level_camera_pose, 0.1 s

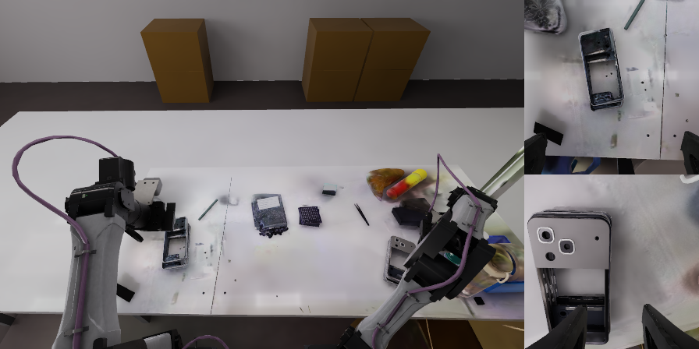R 532 729 376, 2 100 3, 91 0 -42, 37. L -282 549 356, -1 90 44, 100 0 3, 90. Camera 843, 0 72 69, 100 0 0
R633682344502600503591500458037 L430637339499590544600500503090

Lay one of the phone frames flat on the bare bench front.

R632684343499600500591501459036
